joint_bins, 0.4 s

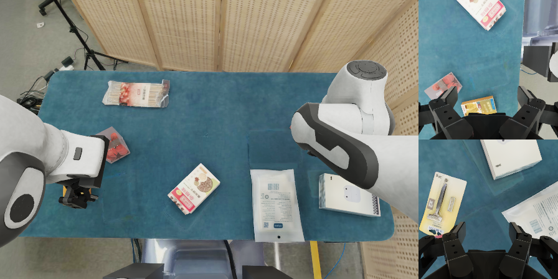R joints -10 5 -1 -133 -10 133 70, 486 -364 168, -10 -11 -99, -88 48 3, 62. L joints -1 -41 0 -153 -1 112 44, 331 241 321, 0 -1 -100, -100 0 0, 85. Camera 223 -28 847, 37 1 -93, 2 -100 0

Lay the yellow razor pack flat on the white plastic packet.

129 158 122 155 126 127 144 188 128 128 128 128 128 128 128 255
